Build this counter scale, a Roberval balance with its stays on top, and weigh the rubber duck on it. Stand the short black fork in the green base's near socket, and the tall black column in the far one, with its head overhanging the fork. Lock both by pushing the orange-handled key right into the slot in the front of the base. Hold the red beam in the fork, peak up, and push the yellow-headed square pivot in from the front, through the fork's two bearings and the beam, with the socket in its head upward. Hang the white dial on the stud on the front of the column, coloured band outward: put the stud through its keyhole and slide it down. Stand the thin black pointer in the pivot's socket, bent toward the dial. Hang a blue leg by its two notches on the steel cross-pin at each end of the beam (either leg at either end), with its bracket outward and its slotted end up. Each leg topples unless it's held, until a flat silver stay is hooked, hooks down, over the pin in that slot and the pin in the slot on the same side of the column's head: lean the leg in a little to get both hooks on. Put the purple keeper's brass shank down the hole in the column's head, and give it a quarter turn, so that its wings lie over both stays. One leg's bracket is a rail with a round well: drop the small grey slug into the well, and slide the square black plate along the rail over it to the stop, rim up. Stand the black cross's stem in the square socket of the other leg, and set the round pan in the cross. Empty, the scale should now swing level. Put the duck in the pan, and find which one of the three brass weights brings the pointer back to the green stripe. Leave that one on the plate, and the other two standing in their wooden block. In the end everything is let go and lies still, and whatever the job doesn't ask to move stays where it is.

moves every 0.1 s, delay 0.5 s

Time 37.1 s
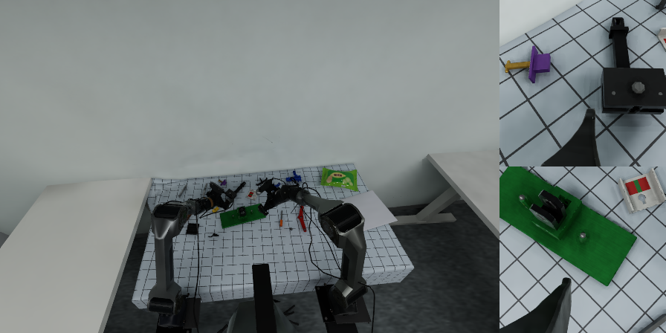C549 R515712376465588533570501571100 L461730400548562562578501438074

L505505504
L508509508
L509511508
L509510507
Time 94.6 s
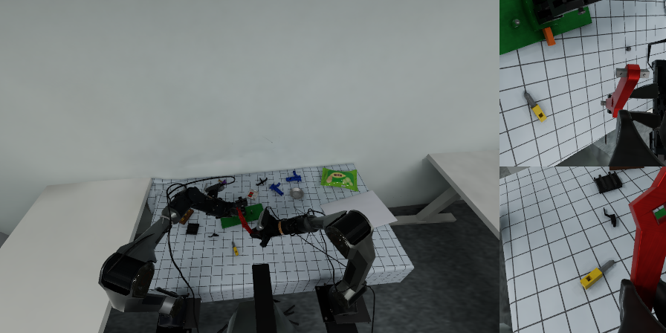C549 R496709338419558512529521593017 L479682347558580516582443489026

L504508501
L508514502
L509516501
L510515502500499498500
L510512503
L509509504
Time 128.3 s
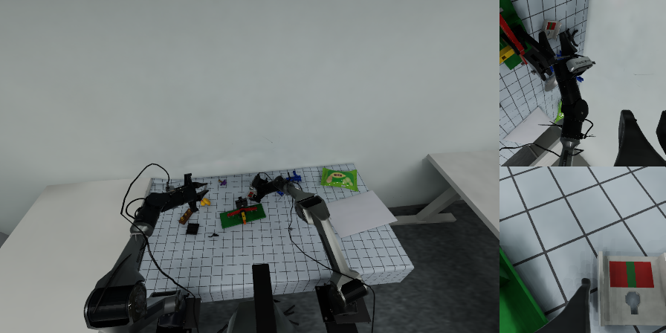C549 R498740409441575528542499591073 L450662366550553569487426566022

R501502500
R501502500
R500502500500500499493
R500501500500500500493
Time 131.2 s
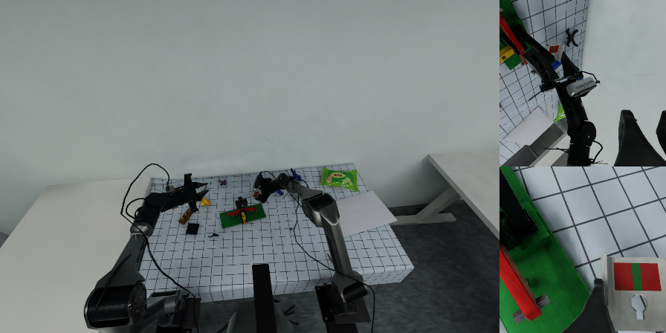C549 R507724398450583526531489594055 L450662366550553569487426566022

R526483476507491484490
R528482475508489482490
R528483477509488481490
R526484481509488481490
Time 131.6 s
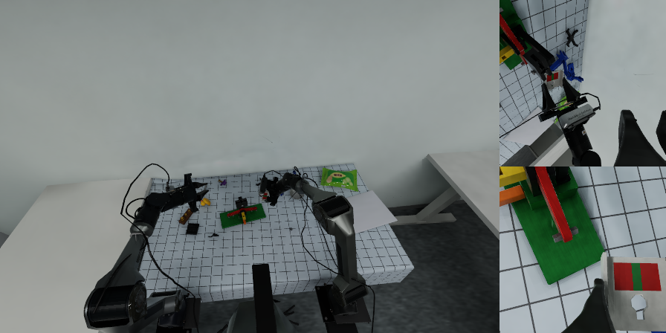C549 R518714387464589528516476596055 L450662366550553569487426566022

R525485483510488481490
R522486486510487482490
R521487488510487482490
R517487493511486483490
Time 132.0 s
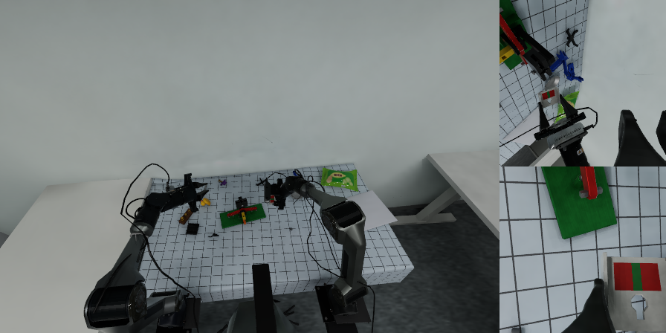C549 R527708379477592531498468595055 L450662366550553569487426566022

R515487495511486483490
R510487498511485484490
R507487499511485484490
R503488501511485485490
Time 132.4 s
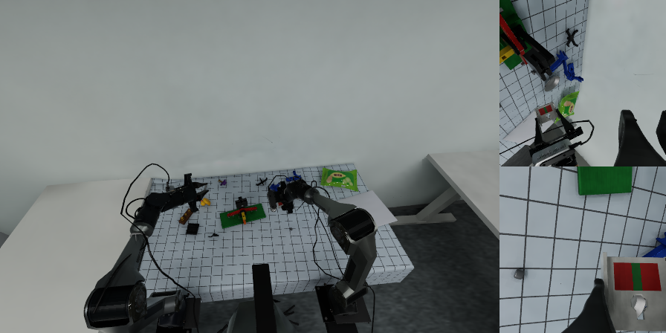C549 R533705375489592536479462590055 L450662366550553569487426566022

R501488502511485485490
R497489503510484486490
R494490504510483486490
R489491505510482486490
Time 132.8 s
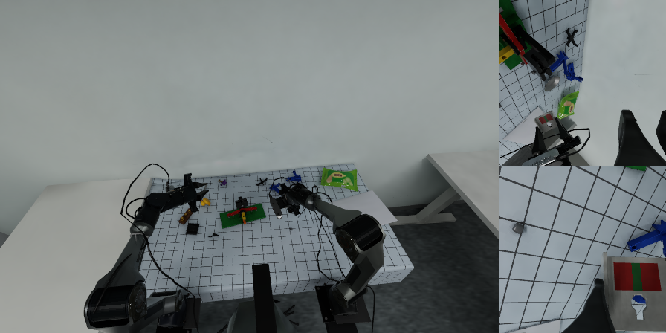C549 R537701373499589545457459581055 L450662366550553569487426566022

R485492505510482487490
R481493505510481487490
R478495505509481488490
R474499504508481488490
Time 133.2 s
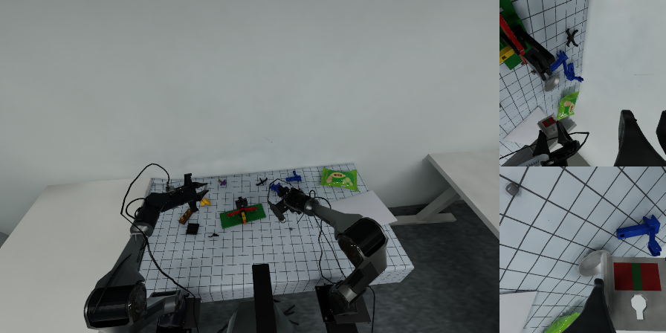C549 R537699373505584554437461567055 L450662366550553569487426566022

R471503503507480487490
R467505501507480488490
R463506500507479488490
R459508498507479489490
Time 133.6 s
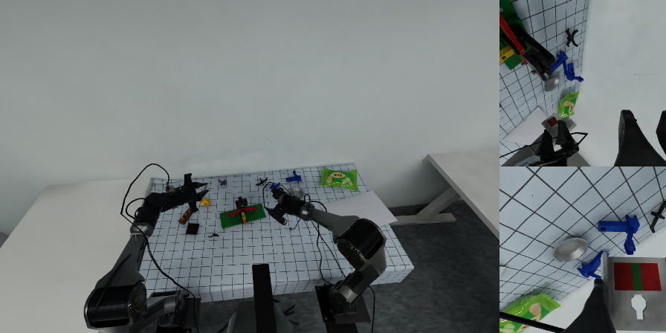C549 R531696374505577564420465548055 L450662366550553569487426566022

R457509496506479489490
R455510495506479490490
R455512493505480491490
R464510494504485494490
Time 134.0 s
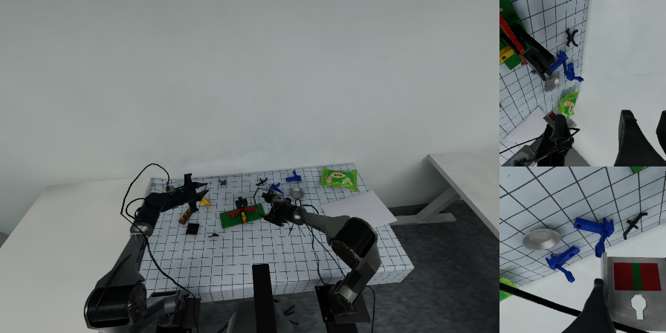C549 R522697374501571570407474527055 L450662366550553569487426566022

R466511492503485495490
R464512491503485494490
R468511491503487495490
R470511490502488496490
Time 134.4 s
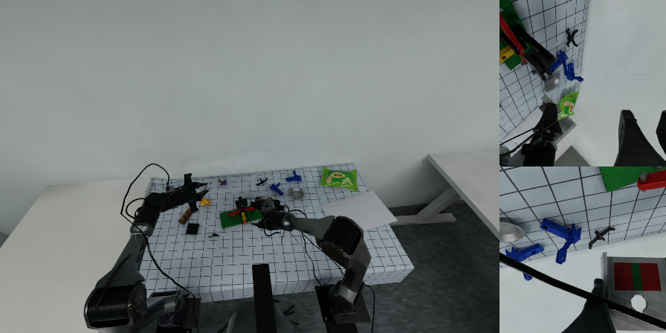C549 R508701371493567574401485504055 L450662366550553569487426566022

R475509491502489496490
R477508493502490497490
R483506495502492498490
R485505497501493498490
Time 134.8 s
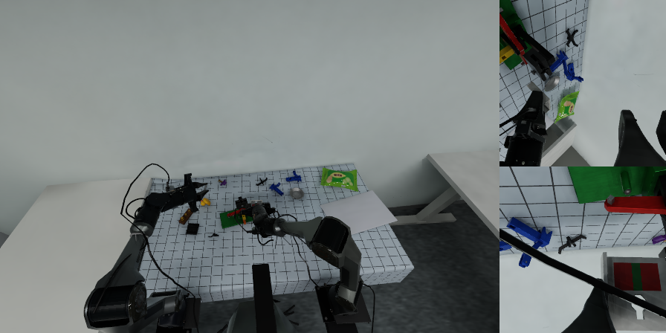C549 R497706367485566574401493487055 L450662366550553569487426566022

R486504498501494498490
R486504499501495499490
R489504499501495499490
R491503502501496499490
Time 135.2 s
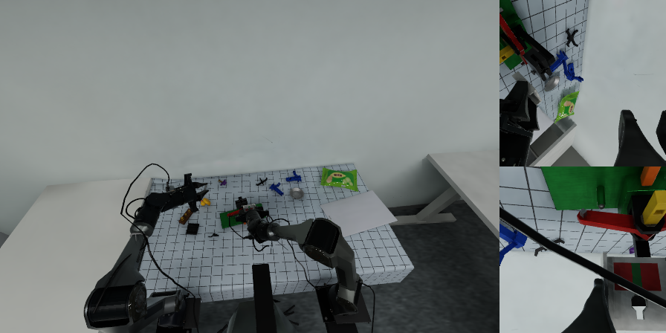C549 R492709365482565573402497479055 L450662366550553569487426566022

R492502505501496499490
R493501507501497499490
R494501507501497499490
R496500506
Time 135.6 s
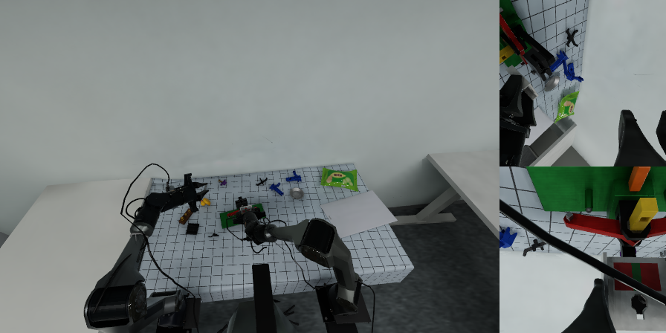C549 R488711364480565573403498475055 L450662366550553569487426566022

R498500504
R499500504
R500500503
R500500503
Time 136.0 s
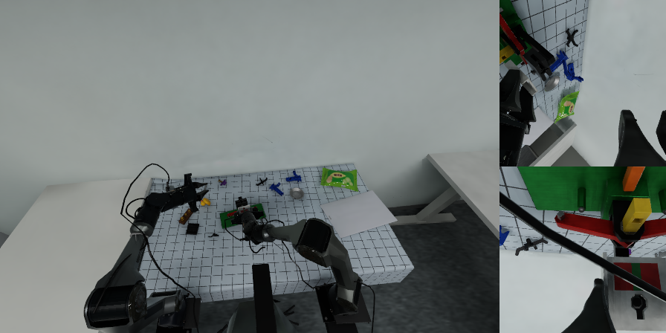C549 R486711365479565573404499473055 L450662366550553569487426566022

R500500503
R500500503
hold
hold
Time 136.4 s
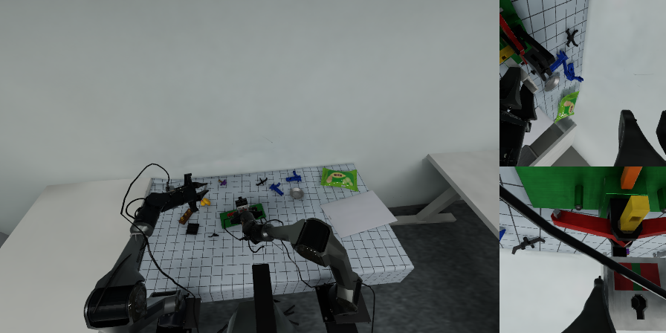C549 R486711366478565573404499472055 L450662366550553569487426566022

hold
hold
R500500501499500501490
R499500502
R499501503
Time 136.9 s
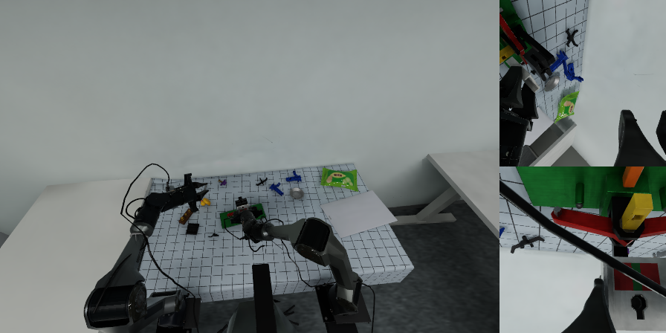C549 R486711366478565573404499471055 L450662366550553569487426566022

R499501503499501501490
R499501503
R499501504
R500500503
R500499503
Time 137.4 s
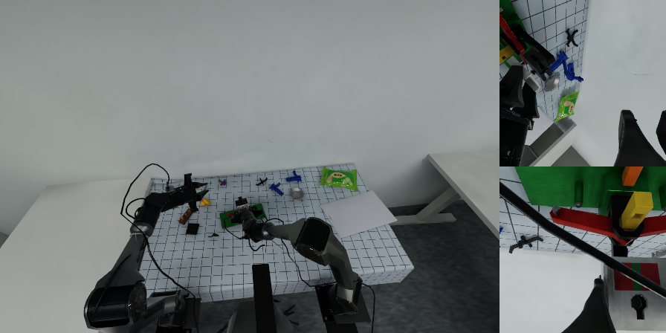C549 R485711367477565573404499471055 L450662366550553569487426566022

R501499502
R502500501
R502501500
R502502500
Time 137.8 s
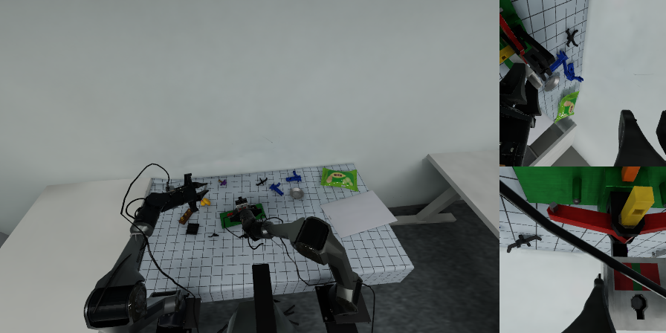C549 R485711368477565573404499471055 L450662366550553569487426566022

R501503499
R501504499
R500503499
R499502498
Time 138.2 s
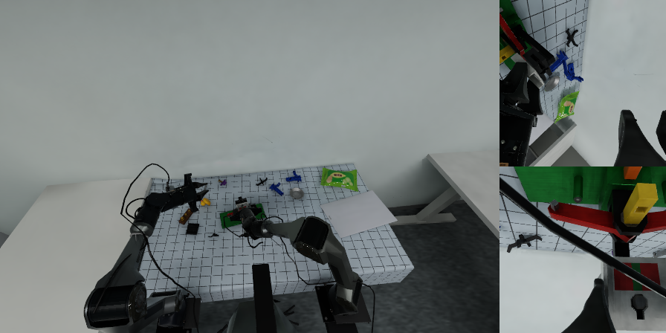C549 R485711369477565572404499471055 L450662366550553569487426566022

R498500498
R498498498
R499497498
R500497498
R501498499
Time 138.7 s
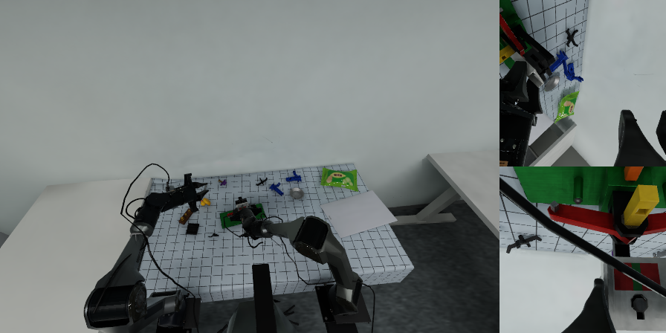C549 R485712369477565572404499471055 L450662366550553569487426566022

hold
R500499500
R500500502
R500502502
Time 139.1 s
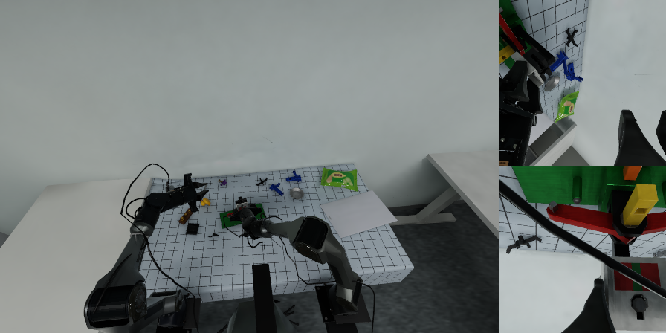C549 R485712369477565572404499471055 L450662366550553569487426566022

R500504501
R500506500
R500508500
R500506500
R500504499
R501503499
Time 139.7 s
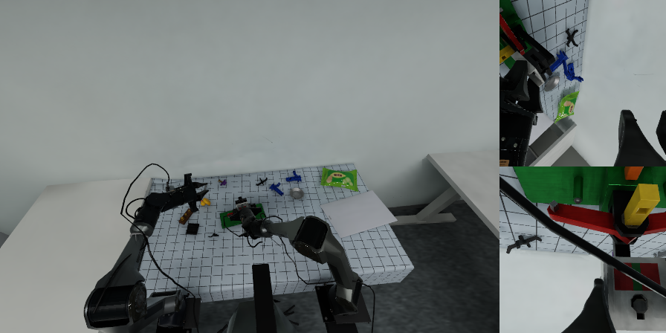C549 R485712369477565572404499471055 L450662366550553569487426566022

R501503499
R501503499
R501503499
R501503499
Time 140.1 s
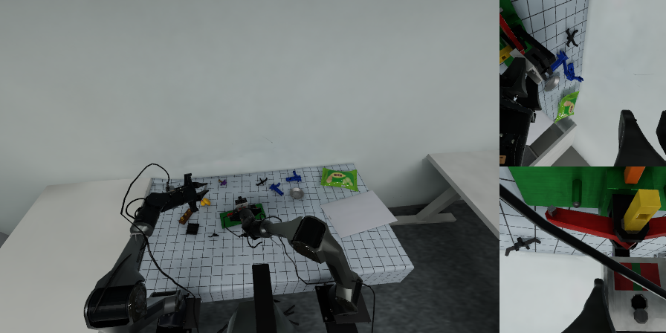C549 R484713370477565573404498471055 L450662366550553569487426566022

R501503499
R501503499
R501502499
R501502499
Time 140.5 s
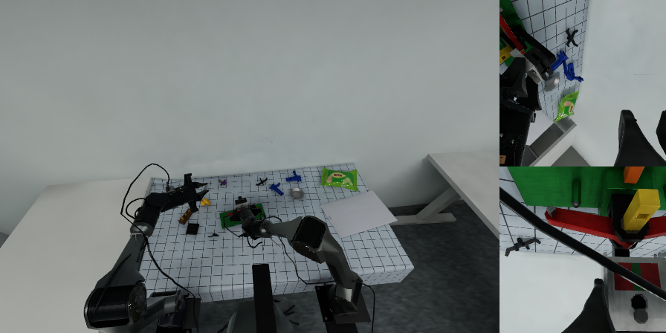C549 R484713370477565573404498472055 L450662366550553569487426566022

R501502499
R501502499
R501502499
R501502499
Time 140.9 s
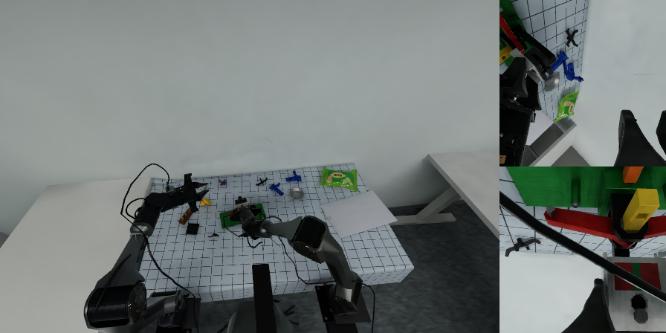C549 R484713370477565573404497472055 L450662366550553569487426566022

R501502499
R501502499
R501501499500500500514 L500511498495501502500
R500500500500500500513 L500523495490502504500
R502493492500500500511 L500536492484503506500
R502482486 L501545490480503507500
R500480488 L503534491485503505500
R500475488 L503533492485503506500
R503474489503500502500 L502537491484503508500
R504475490503501501500 L502535491485503507500
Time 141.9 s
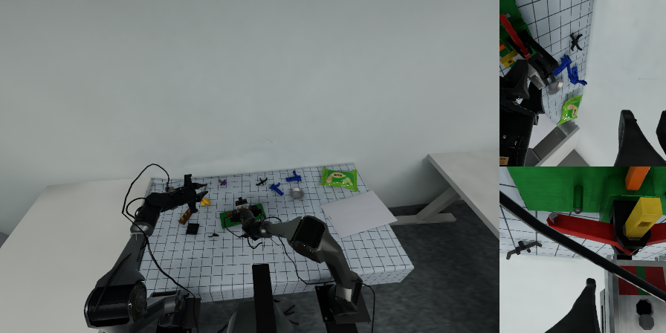C549 R486715368478566572404499472067 L449668365547561563490432573022

R506472491503501501500 L501537491485503508505
R509469492 L502540490484503509505
R510470493 L501537491485503509500
R513467493 L501539491485503510500
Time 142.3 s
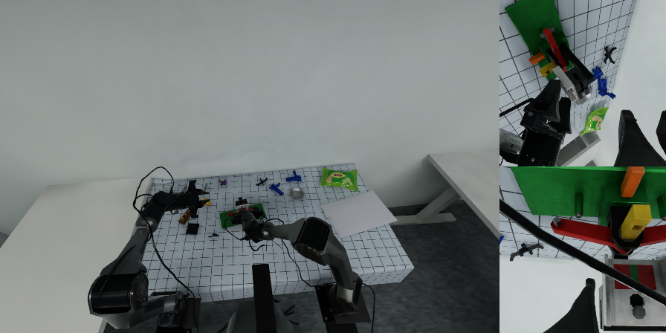C549 R487711364477567571404498471067 L449680362544574551496445583022

R516464492 L500541490485503511500
R516465493 L500538491486503510500
R519462493 L500539490487503511500
R522460492 L500541490487503513500
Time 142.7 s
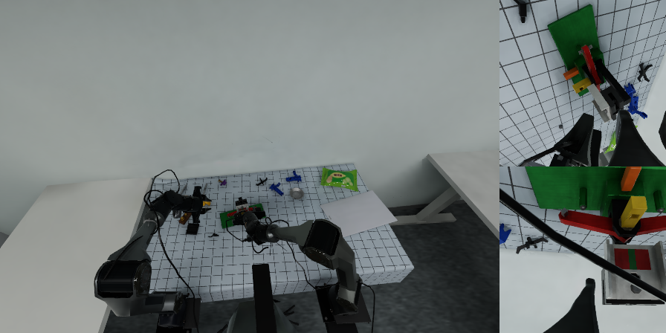C549 R489706362477566571404498471067 L450690359539583539502457590026

R522461493 L500538491488503513500
R516471497 L499540492489503513500
R510483500 L498539494491503514500
R506489501 L499538494492503513500
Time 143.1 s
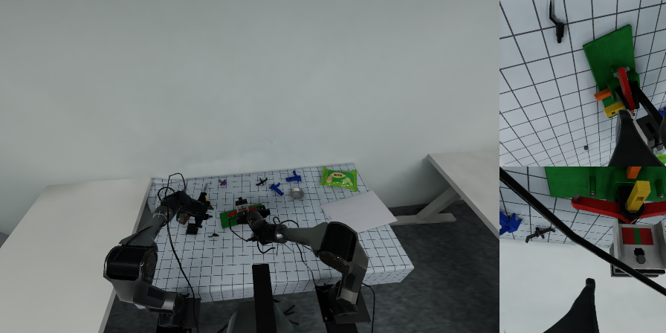C549 R494698359476566571404498471067 L450702356531592525509471595026

R504490501 L498526497495502510500
R504490502 L499521499496501508500
R504489502 L499519499496501507500
R503491502 L500520499497502507500
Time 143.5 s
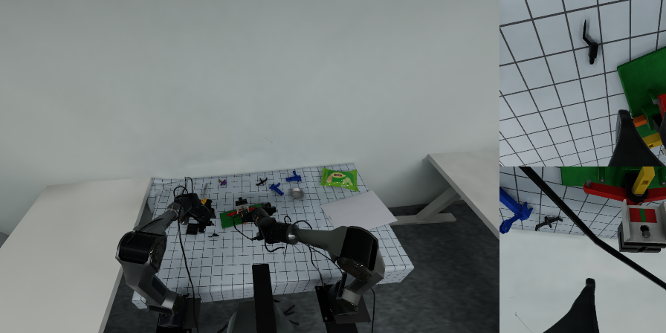C549 R498690357476566572405498470067 L450715352519598510516486598026

R501494501 L499518499497502507500
R500497501 L500515500498501506500
R499498501 L500512500498501505500
R499498501 L500511500498501504500
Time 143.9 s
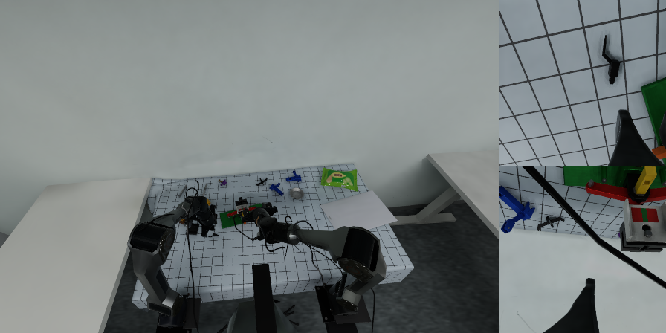C549 R499689357477565572404498471067 L450723351510599504519494598026

R499498501 L500511500499501504500
R499498501 L500511500499501504500
R499499500 L500510500499501504500
L499507500499500503500
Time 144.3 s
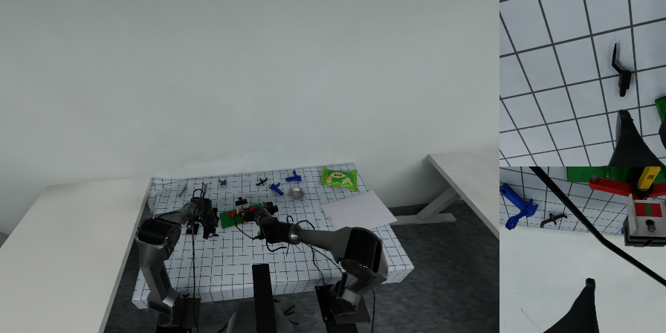C549 R500688357477565573404498472067 L449728350505600500521499598026

L500504501
L500502502
L500502502
L500502501
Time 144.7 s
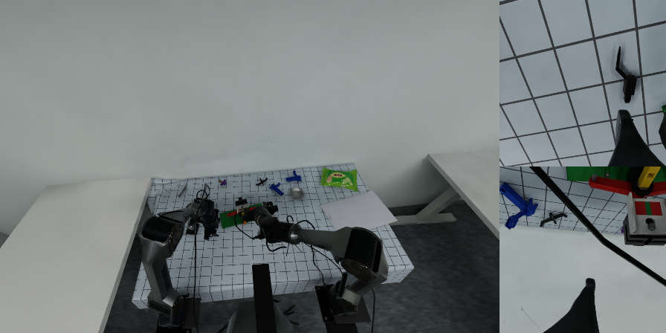C549 R500688357477565573404498472067 L449731349501600499522501598026

L500502501
hold
hold
hold
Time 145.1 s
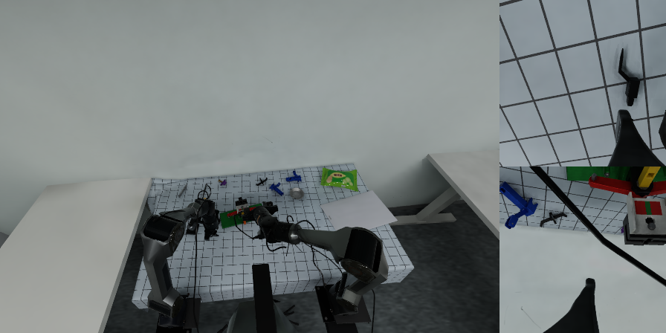C549 R500688357477565573404498472067 L449731349500600499522501598026

hold
L500509500
L500515500
L500517500
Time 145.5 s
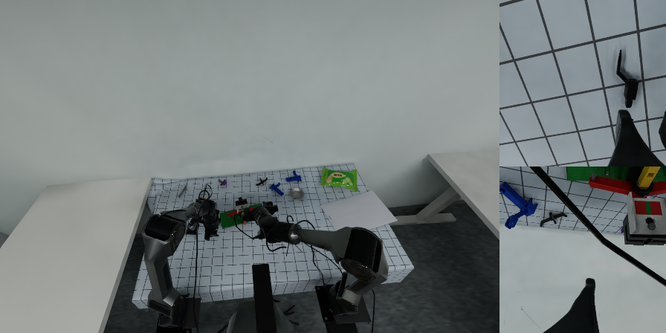C549 R500688357477565573404498472067 L449732350500600499522501598026

L500516498
L500514496
L499513495
L498512495
L498511495
